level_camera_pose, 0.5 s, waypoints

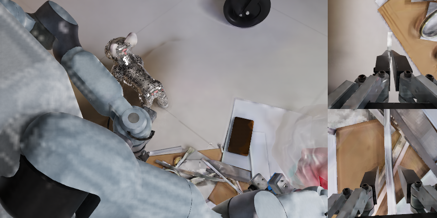R 259 1088 396, -40 83 39, 69 0 72, 27. L -94 1005 475, -6 99 13, 87 12 -49, 5. Camera 1108, 0 83 56, 100 0 0
R565772349460583539569500572027 L477751369494599513587512451005

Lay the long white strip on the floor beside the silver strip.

R565773349459582539569500572000 L458735393489594533578529445002
